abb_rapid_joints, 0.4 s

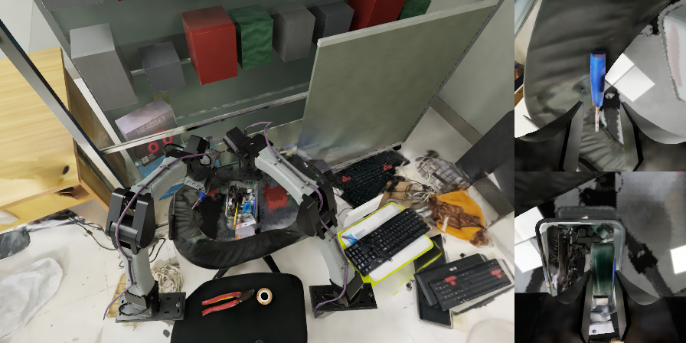R joints 39 131 130 -73 14 40, 382 -20 529, 36 -1 -93, -4 -100 -1, 23. L joints -20 113 89 -46 3 8, 392 162 470, 30 -16 -94, -48 -88 0, 38. Camera -150 -11 1383, 56 -4 -83, -5 -100 1
T_ROB_R: MoveAbsJ [39.2,130.9,130.2,-73.3,13.6,39.8], vmax, fine, tool0;
T_ROB_R: g_MoveTo 23.1;
T_ROB_L: MoveAbsJ [-20.2,113.2,88.9,-46.2,2.7,7.6], vmax, fine, tool0;
T_ROB_L: g_MoveTo 38.2;

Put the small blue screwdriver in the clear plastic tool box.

T_ROB_R: MoveAbsJ [39.4,130.2,130.5,-74.7,14.3,40.2], vmax, fine, tool0;
T_ROB_R: g_MoveTo 0.0;
T_ROB_L: MoveAbsJ [-20.0,112.2,89.1,-46.3,3.3,8.3], vmax, fine, tool0;
T_ROB_L: g_MoveTo 37.6;
